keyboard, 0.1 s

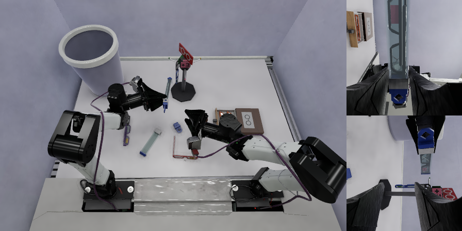R 55 681 375, -91 16 39, -5 -96 29, 49. L -39 644 444, 92 3 40, -1 -99 10, 30. Camera 851, 0 87 49, 100 0 0

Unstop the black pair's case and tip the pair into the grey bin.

R> a4 r2 i1 q1 L> x30
